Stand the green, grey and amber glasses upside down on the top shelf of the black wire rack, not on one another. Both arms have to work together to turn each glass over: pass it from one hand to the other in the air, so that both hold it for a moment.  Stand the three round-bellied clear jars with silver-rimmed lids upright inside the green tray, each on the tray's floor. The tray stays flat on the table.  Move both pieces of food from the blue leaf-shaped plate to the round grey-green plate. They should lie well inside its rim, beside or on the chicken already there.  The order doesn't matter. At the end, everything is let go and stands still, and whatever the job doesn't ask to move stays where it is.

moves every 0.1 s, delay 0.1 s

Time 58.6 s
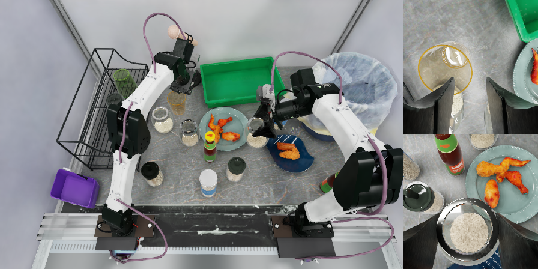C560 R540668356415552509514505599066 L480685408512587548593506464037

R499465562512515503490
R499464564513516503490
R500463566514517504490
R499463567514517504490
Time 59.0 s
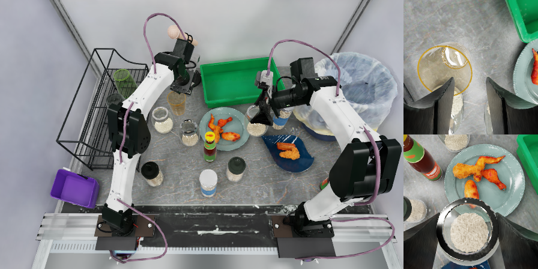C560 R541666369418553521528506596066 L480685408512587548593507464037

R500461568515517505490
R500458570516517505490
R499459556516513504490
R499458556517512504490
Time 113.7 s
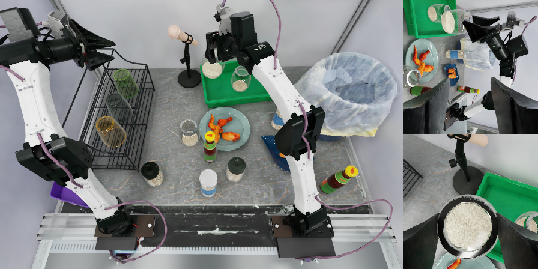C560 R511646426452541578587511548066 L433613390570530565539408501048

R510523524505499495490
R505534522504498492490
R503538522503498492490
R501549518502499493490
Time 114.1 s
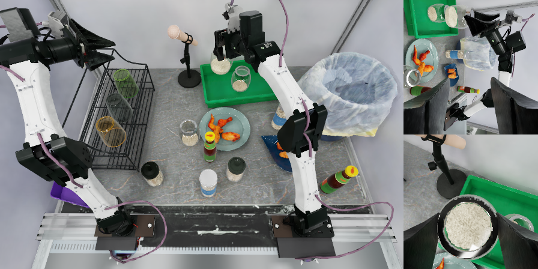C560 R518649431455540580588506547066 L433613390570530565539408501048

R499557514502499495490
R498547510502499497490
R498536508504499498490
R496519511509499500490
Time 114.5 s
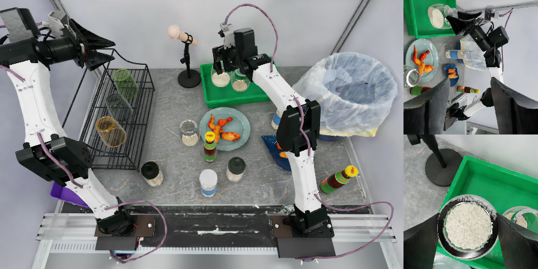C560 R518669432457549576588504548066 L433613390570530565539408501048

R496507512511499501490
R497515509509499501490
R497515508508499500490
R497516508508499501490
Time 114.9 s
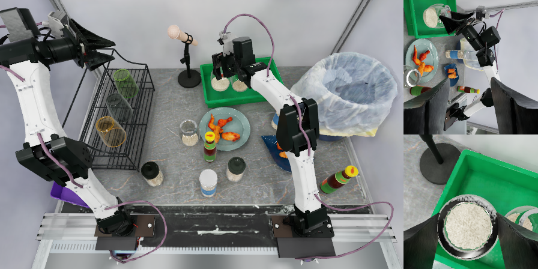C560 R517677433456546577588504548066 L433613390570530565539408501048

R497509507507499500490
R498510507507499500490
R497510507506499500490
R498515506505499500490
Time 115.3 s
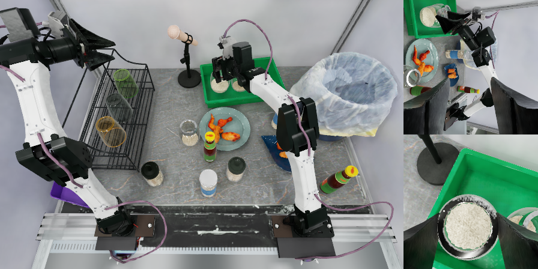C560 R517680434456544578588503548066 L433613390570530565539408501048

R498517504504499499490
R498518504503499499490
R498520504
R498520504
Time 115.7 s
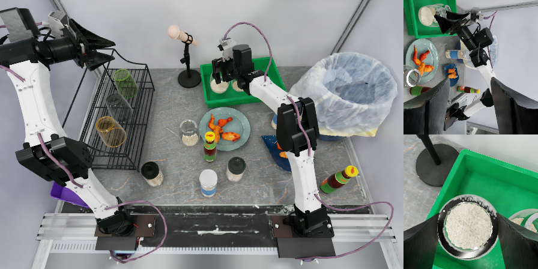C560 R517682435455542579588503548066 L433613390570530565539408501048

R498523504
R499523503
R499521503
R499518502
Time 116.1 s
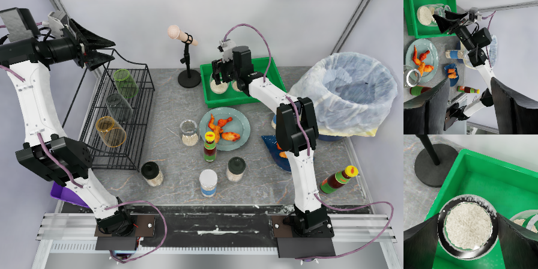C560 R517684435455542579588503548066 L433613390570530565539408501048

R499515502
R499514502
R499514502502500498522
R499514502502500498522
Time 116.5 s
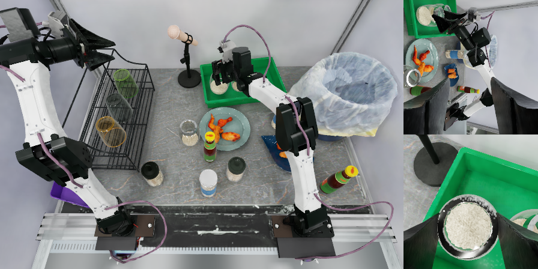C560 R517684435455541579588503548066 L433613390570530565539408501048

R500513502501500498521
R503518500498500497500
R504523497496500496500
R503525496495500496500
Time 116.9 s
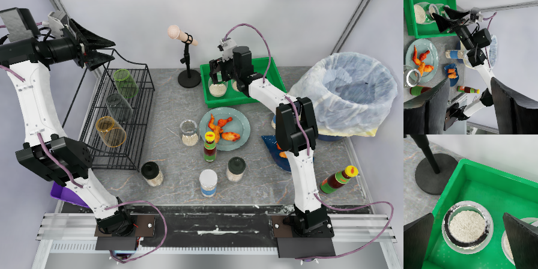C560 R516681437454536582588501548087 L433613390570530565539408501048

R503525496495500496500
R503526495494500496500
R504526495494500496500
R503527495494500496500
R503527495494500496500
R503527495494500496500
R503527495494500496500
R503527495494500496500
R503527495494500496500
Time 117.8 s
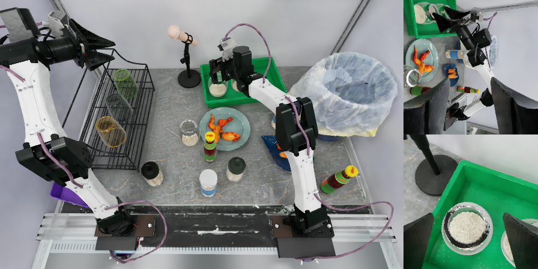C560 R516681437454535582587501548087 L433613390570530565539408501048

R503526495494500496500
R503524495494500497500
R503518496495501498500
R502509497497501499500
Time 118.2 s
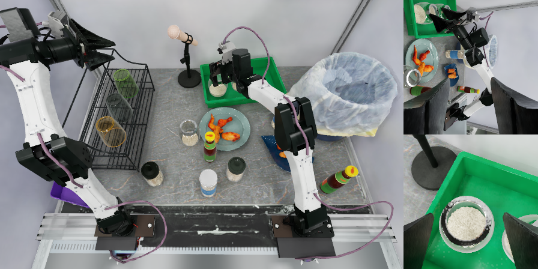C560 R516686437455539580587500549087 L433613390570530565539408501048

R501505498
R501505498
R502505498
R502505498
R502504498
R501503499
